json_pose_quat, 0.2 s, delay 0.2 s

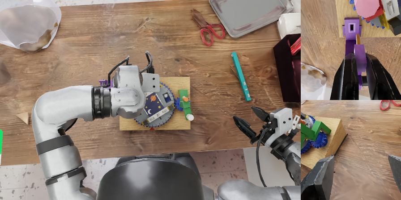R 199 -268 142, 76 46 -45, 39 -89 -25, 65. L 300 79 147, 23 18 -96, -97 3 -23, 12. Camera 106 9 737, 24 -1 -97, -5 -100 0
{"right": {"position": [0.199, -0.268, 0.142], "rotation": [0.212, -0.844, -0.109, -0.480], "gripper": 0.065}, "left": {"position": [0.300, 0.079, 0.147], "rotation": [0.147, -0.697, 0.701, -0.019], "gripper": 0.012}}

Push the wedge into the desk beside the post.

{"right": {"position": [0.199, -0.268, 0.141], "gripper": 0.067}, "left": {"position": [0.308, 0.077, 0.141], "rotation": [0.156, -0.697, 0.699, -0.031], "gripper": 0.000}}
